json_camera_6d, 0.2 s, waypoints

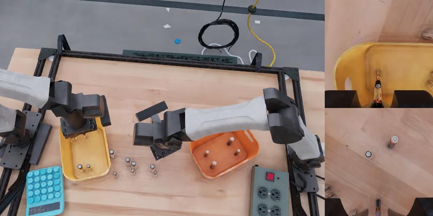R 4 142 953, -18 15 97, 88 -41 23, 34. L -295 86 969, 3 42 91, 26 87 -41, 11. Camera 967, 2 -44 -90
{"right": {"position": [0.004, 0.142, 0.953], "rotation": [-0.429, -0.902, 0.055, 0.884, -0.406, 0.229], "gripper": 0.034}, "left": {"position": [-0.295, 0.086, 0.969], "rotation": [0.965, -0.246, 0.086, 0.259, 0.874, -0.412], "gripper": 0.011}}

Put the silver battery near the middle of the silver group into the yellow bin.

{"right": {"position": [0.005, 0.148, 0.965], "rotation": [-0.436, -0.898, 0.064, 0.885, -0.414, 0.213], "gripper": 0.034}, "left": {"position": [-0.291, 0.087, 0.972], "rotation": [0.967, -0.242, 0.074, 0.251, 0.873, -0.418], "gripper": 0.000}}
